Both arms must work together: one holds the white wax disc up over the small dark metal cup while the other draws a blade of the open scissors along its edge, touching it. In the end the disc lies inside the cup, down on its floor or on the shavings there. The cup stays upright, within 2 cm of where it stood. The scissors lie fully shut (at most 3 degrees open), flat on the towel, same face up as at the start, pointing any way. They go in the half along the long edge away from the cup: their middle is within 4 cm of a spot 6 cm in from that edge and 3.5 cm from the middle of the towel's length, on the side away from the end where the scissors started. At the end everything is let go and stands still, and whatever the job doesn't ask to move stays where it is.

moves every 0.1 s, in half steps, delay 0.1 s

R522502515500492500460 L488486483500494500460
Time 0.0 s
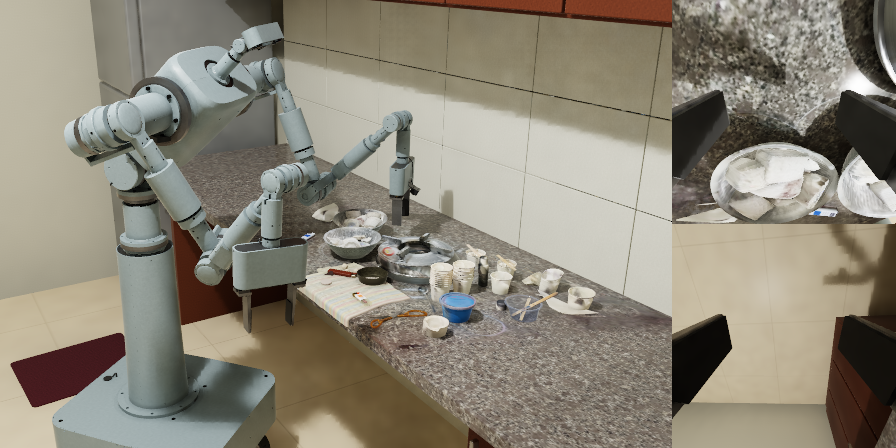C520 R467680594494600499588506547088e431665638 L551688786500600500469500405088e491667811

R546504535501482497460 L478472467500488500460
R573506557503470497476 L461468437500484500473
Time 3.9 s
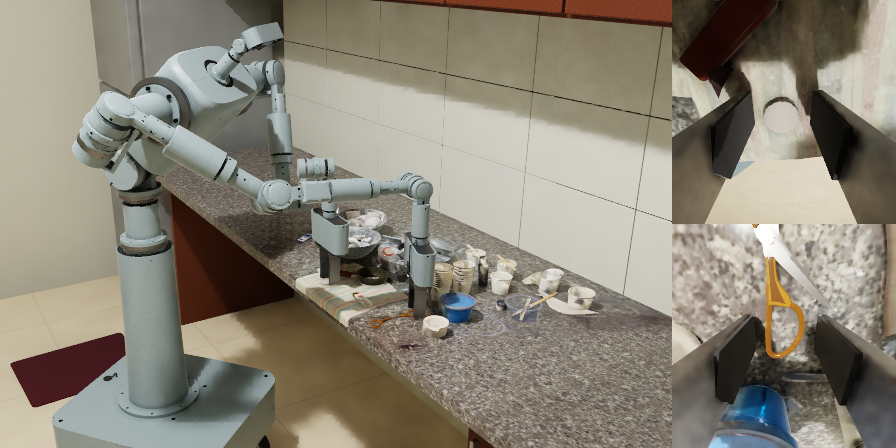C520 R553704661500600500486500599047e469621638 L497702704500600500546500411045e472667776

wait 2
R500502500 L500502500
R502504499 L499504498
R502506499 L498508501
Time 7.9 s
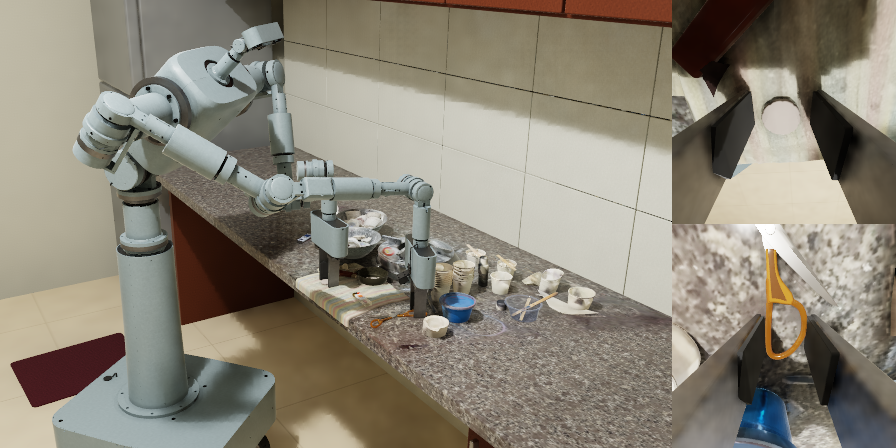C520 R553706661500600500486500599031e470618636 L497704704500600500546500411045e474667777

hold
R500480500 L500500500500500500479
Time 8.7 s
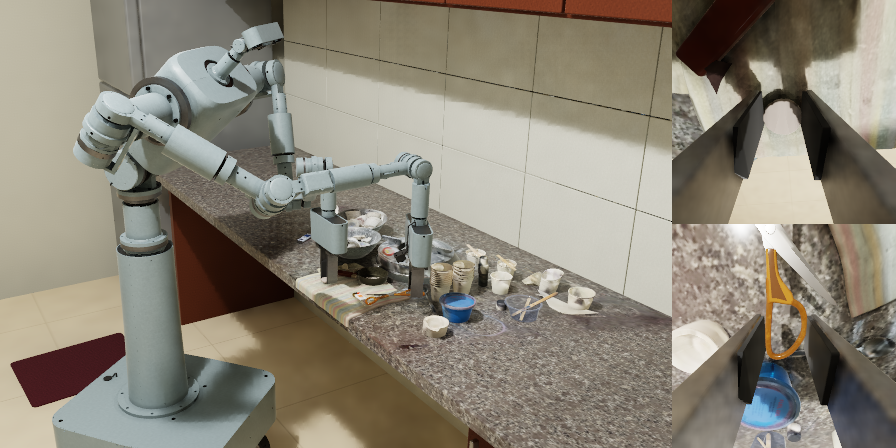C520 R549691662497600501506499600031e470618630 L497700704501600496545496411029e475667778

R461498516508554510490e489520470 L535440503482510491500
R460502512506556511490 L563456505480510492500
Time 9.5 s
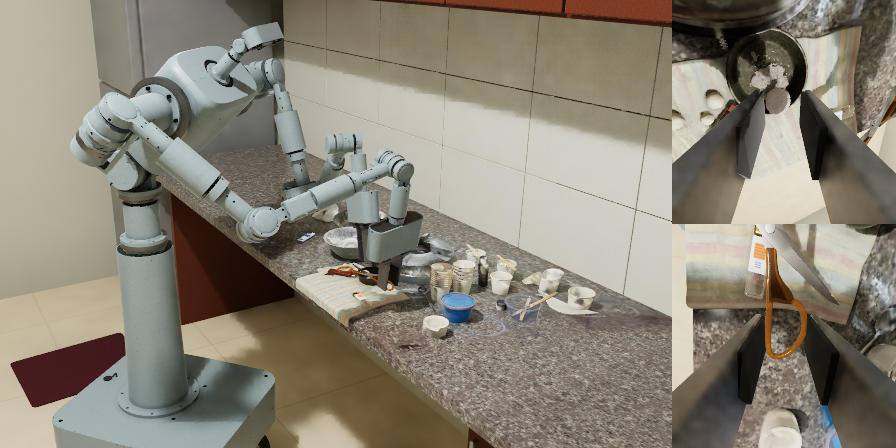C520 R532690669492598517582496558031e461634623 L524688706509595469529468410027e488666793

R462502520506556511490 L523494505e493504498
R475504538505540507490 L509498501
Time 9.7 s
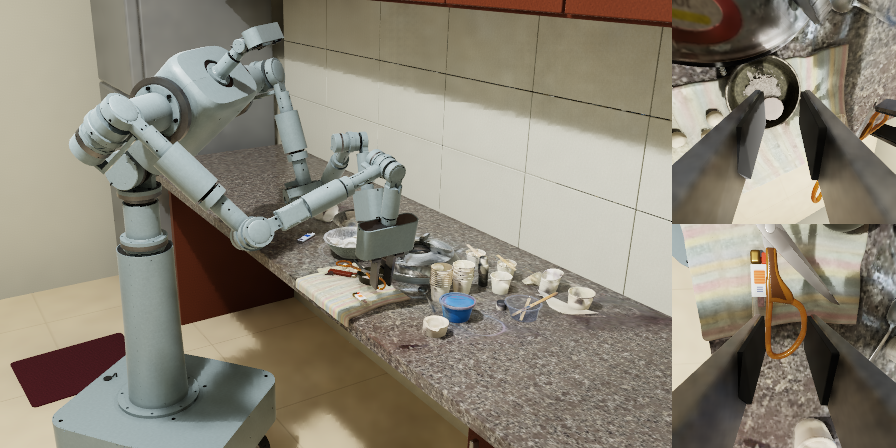C520 R529690671492598520590498543031e458638622 L528687707511594468529466410027e488666793

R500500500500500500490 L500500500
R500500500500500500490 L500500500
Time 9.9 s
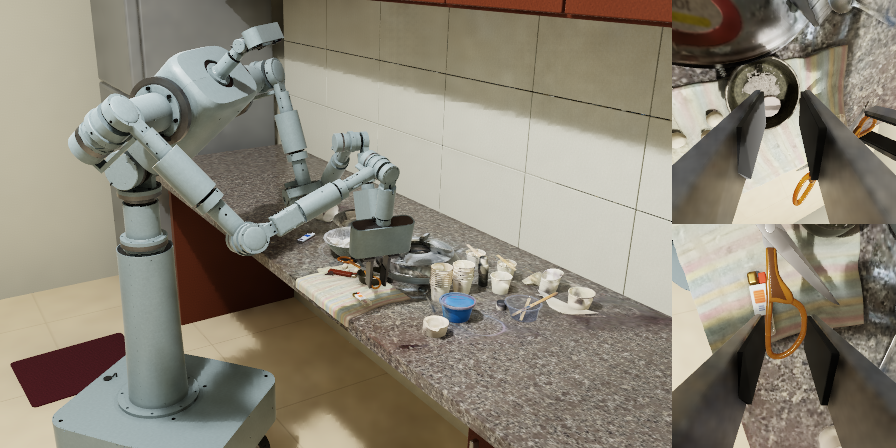C520 R527691673492597522594500534031e456641623 L528687707510594468529466410027e488667793

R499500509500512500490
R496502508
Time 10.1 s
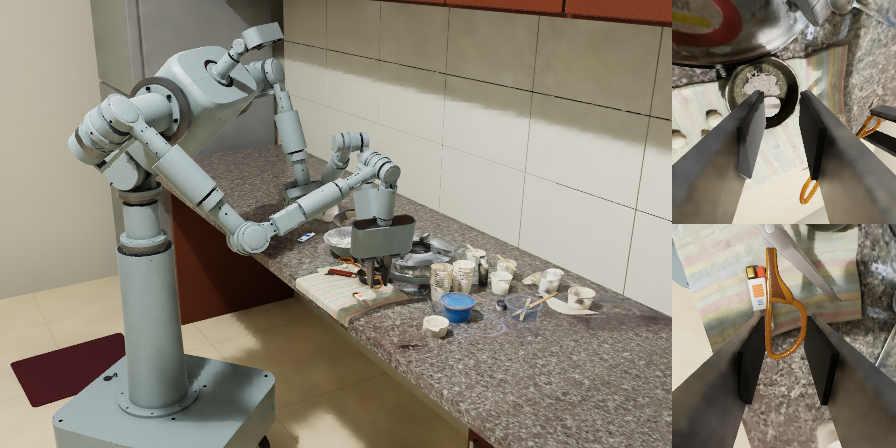C520 R528690673493597522595499532031e457641623 L528687707510594468529466410027e488667793

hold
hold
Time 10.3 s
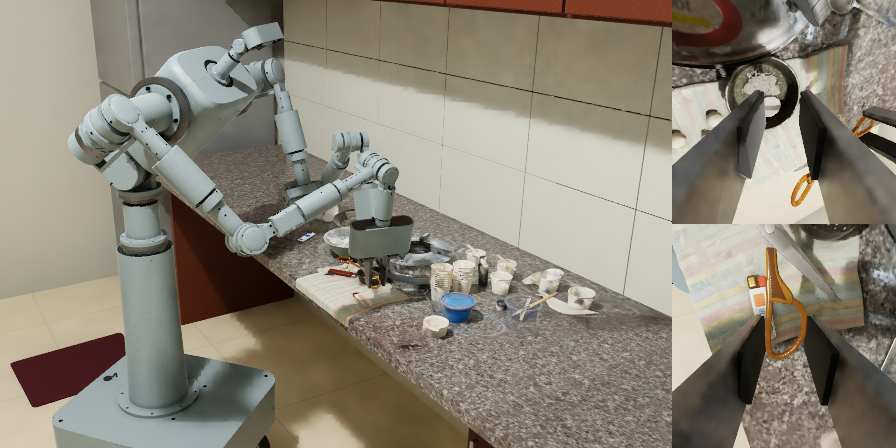C520 R527691674493597523595500531031e456642624 L528687707510594468529466410027e488667793

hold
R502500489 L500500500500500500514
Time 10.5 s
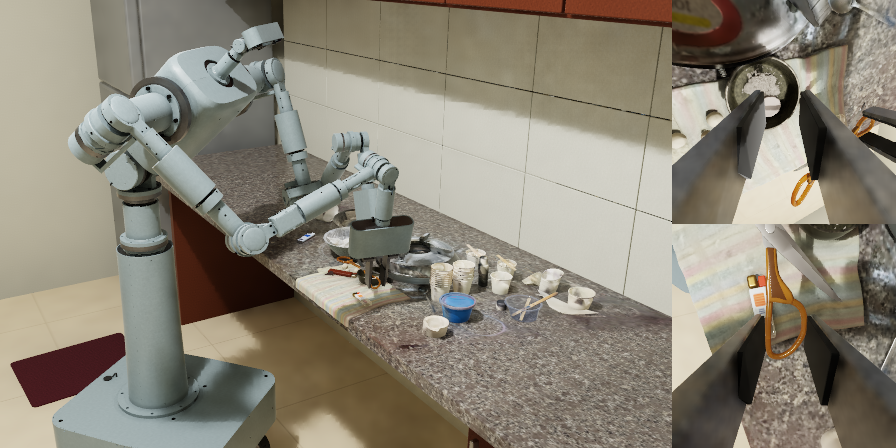C520 R527691674493597523595500531031e456642624 L528687707510594468529466410027e488667793

R504500475501502502490 L500500500500500500510
R506502458501504502490 L499504498507492502500
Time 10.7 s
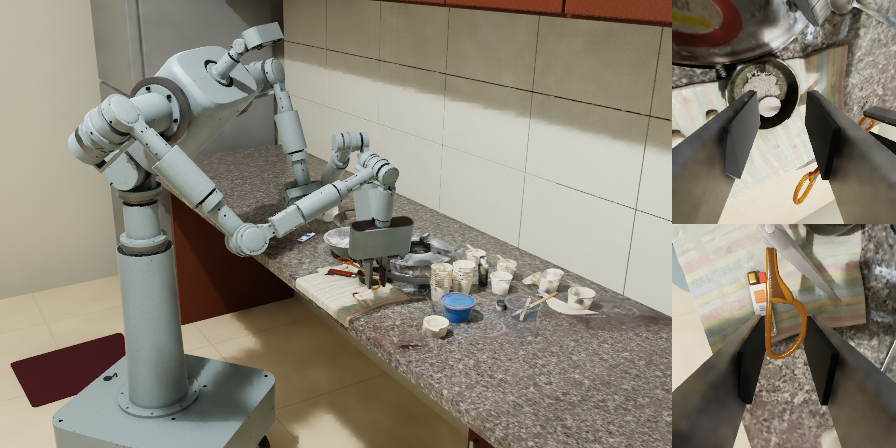C520 R527691672493597523595500531031e456642623 L528687707510594468529466410037e488666793

R511504445501506502490e499488454 L497510499514484504500
R509504452e499486456 L494514496523476505500
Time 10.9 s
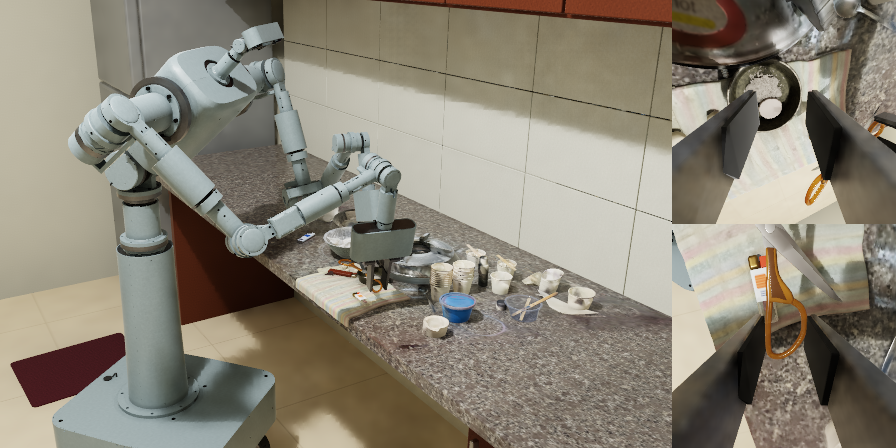C520 R528691668493597523596500530031e456641620 L528688707511595472534470411038e488666790

R507502459500504500490 L492520494529470505500
R504502475 L490526491529470505500
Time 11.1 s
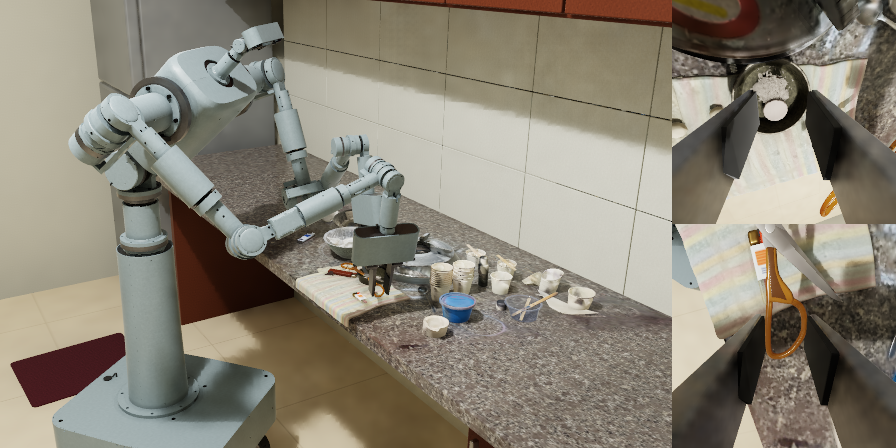C520 R529692662493597524596501527031e456640615 L527691707511598486546482413038e488663783

R501502485 L490528491529470505500
R500500494 L493526492522478503500
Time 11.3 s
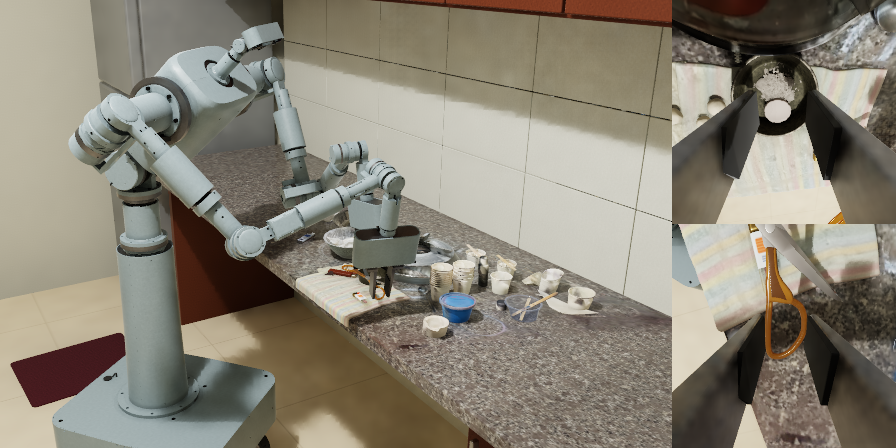C520 R529692660493597524596501527031e455640614 L527693707510599495554490417038e487661778

L493524492513484502500
Re504490486 L495516498508490499500
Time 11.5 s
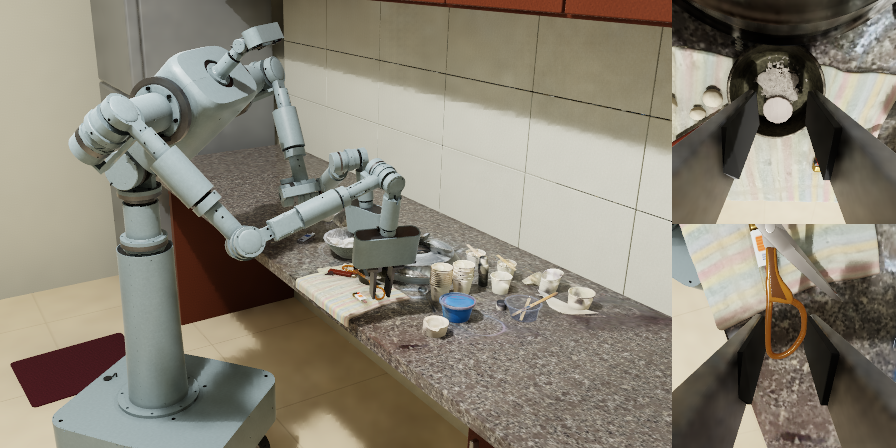C520 R529692660493597524596501527031e455639614 L526696706509600503561497420038e487659773

Re503490484 L497512499506494500500
L499506498
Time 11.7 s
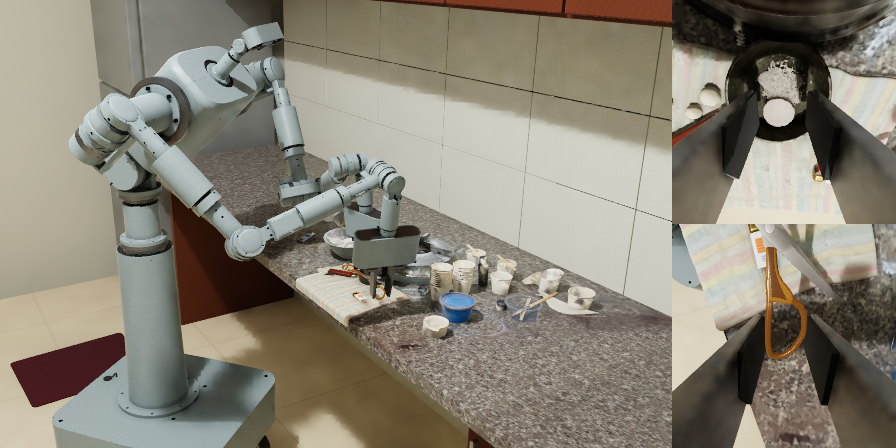C520 R529692660493597524596500527031e456639613 L525698706509599507563499422038e486659772

Le510498505
Le511498507
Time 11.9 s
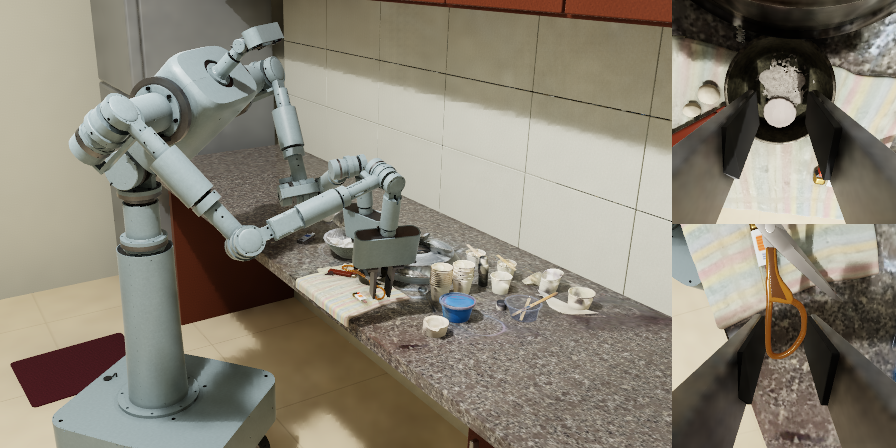C520 R529692660493597524596500527031e456639612 L525698705509599507564500423038e486658771

hold
hold
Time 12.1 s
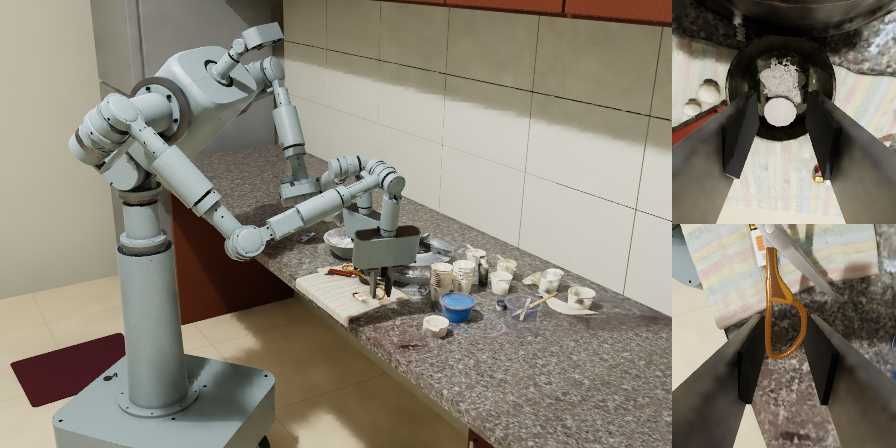C520 R529692660493597524596500527031e456639612 L525698705509599508564500423038e487658771

hold
hold
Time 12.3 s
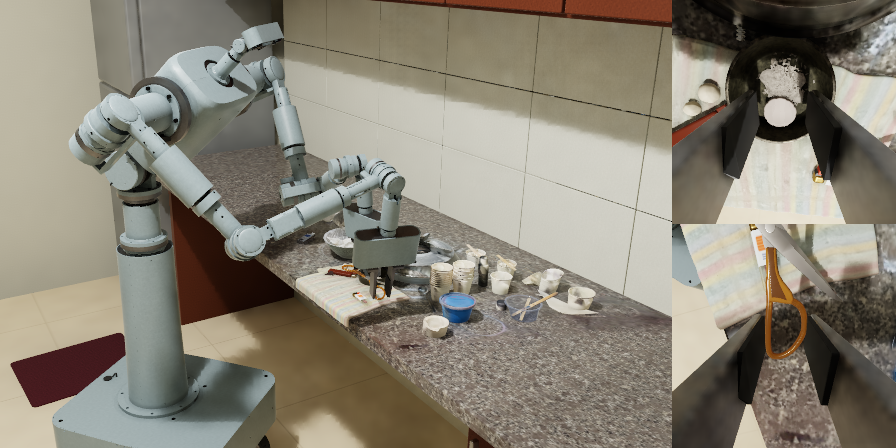C520 R529692660493597524596500527031e456639612 L525698705509599508564500423038e487658772

hold
L499506503501508497494
L499510504501514497494
L501512504502508499500
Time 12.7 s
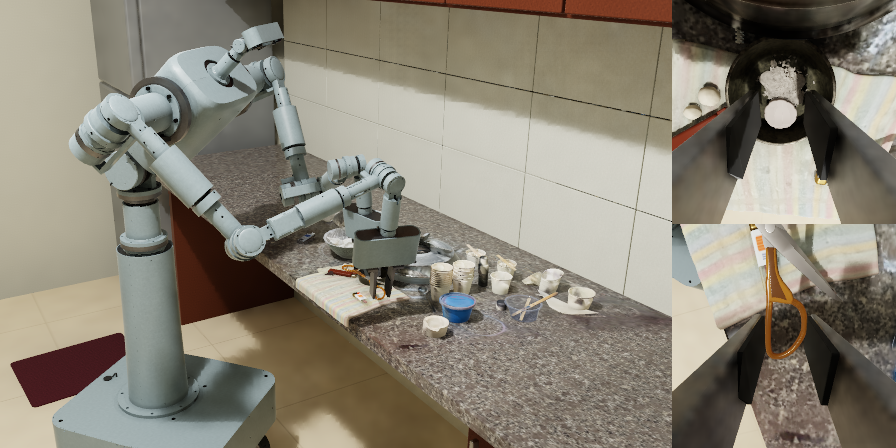C520 R529692660493597524596500527031e456638612 L525698706510599508561500421034e488658772

L501514502
L500510500
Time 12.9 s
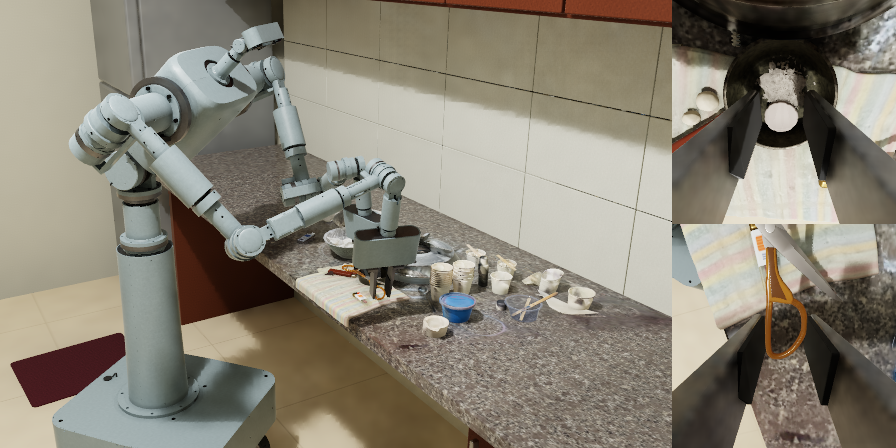C520 R529692660493597524596500527031e456638612 L525699706511599508559500419033e488658773

L498506501
L500502500
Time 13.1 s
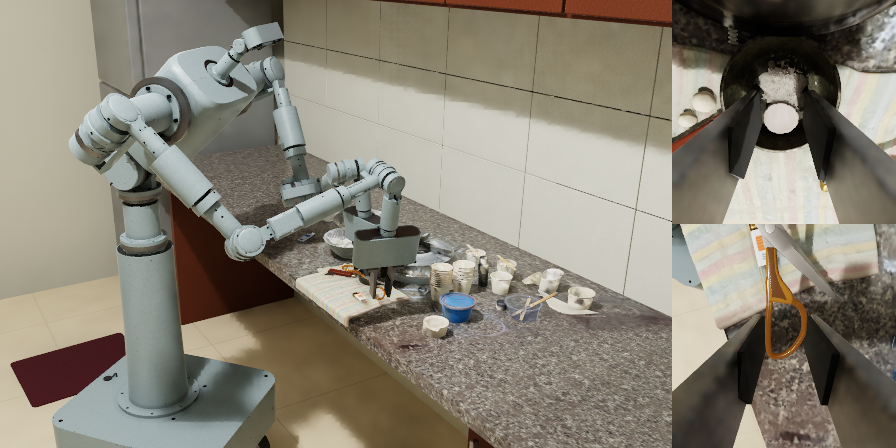C520 R529692660493597524596500527031e456638612 L525700706511599508559500419033e488659773

hold
hold
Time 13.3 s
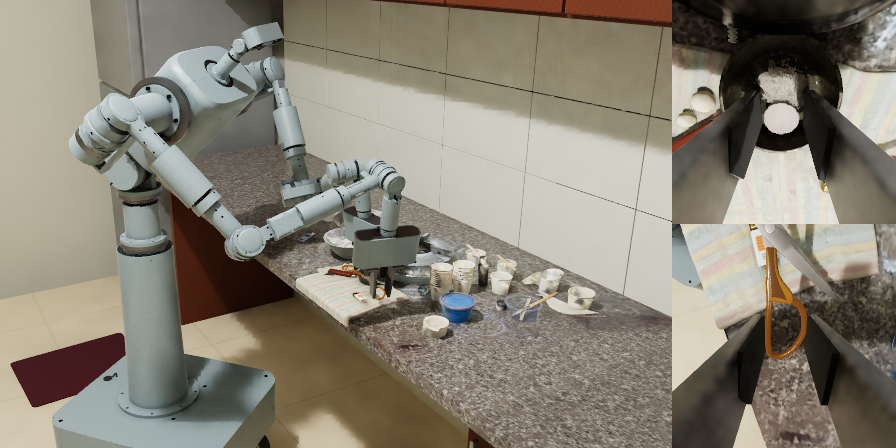C520 R529692660493597524596500527031e456638612 L525701706511599508559500419033e488659773

hold
L498502501
L499504503
L499504503
hold
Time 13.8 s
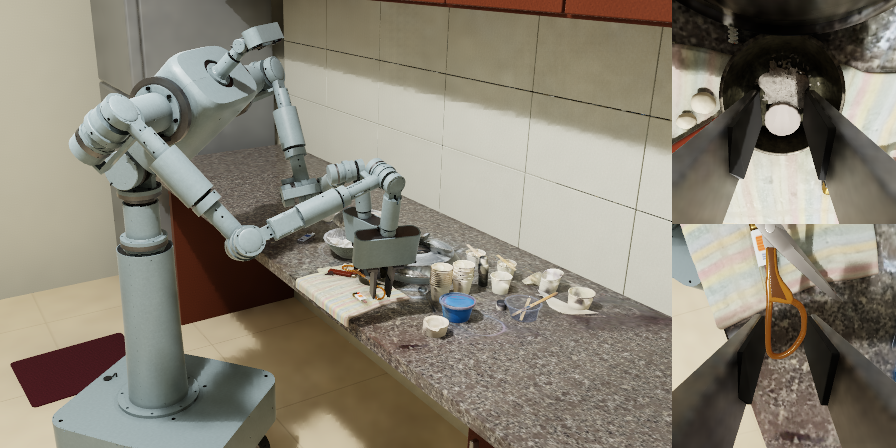C520 R529692660493597524596500527031e456638612 L525701706511599508559500419033e488659774

L500502500
L500504500
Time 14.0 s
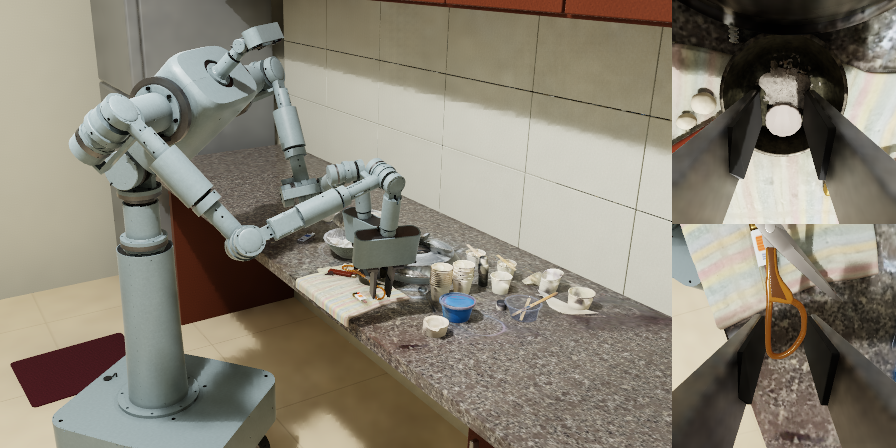C520 R529692660493597524596500527031e456638612 L525701706511599508559500419033e488659774

L500506500
L500504500
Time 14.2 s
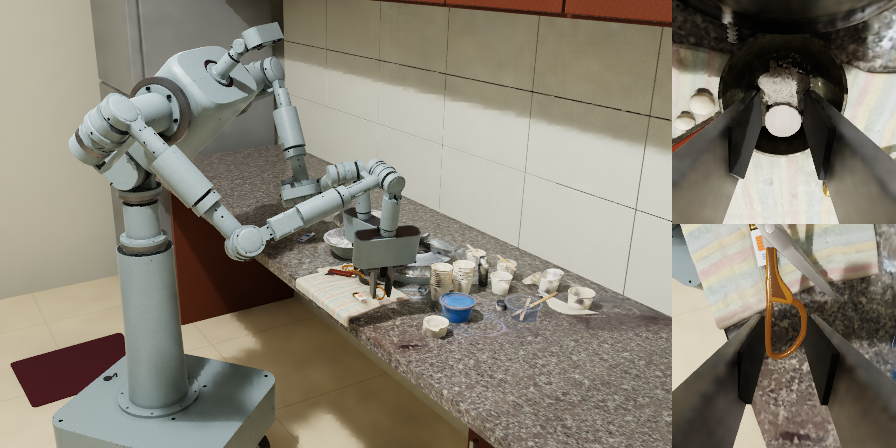C520 R529692660493597524596500527031e456638612 L525702706511599508559500419033e487659774

L500504500
L500504500
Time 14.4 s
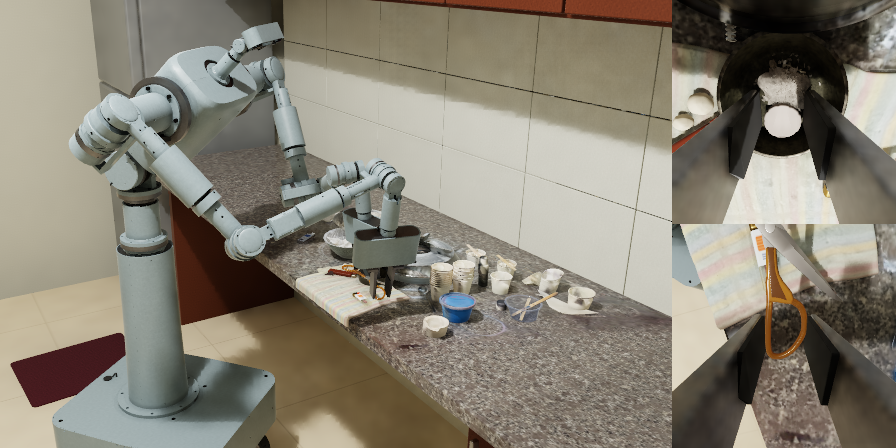C520 R529692660493597524596500527031e456638612 L525702706511599508559500419033e487659774

hold
hold
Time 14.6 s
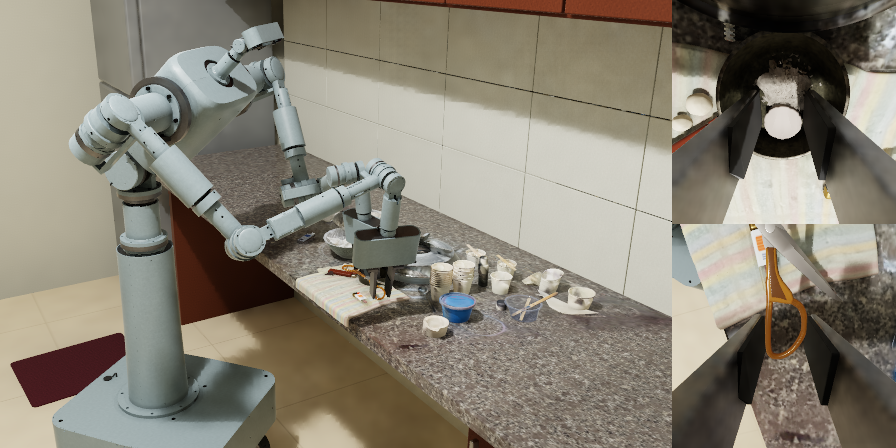C520 R529692660493597524596500527031e456638612 L525702706511599508559500419033e487659774

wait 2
L500500500500500500492
L500500500500500500492
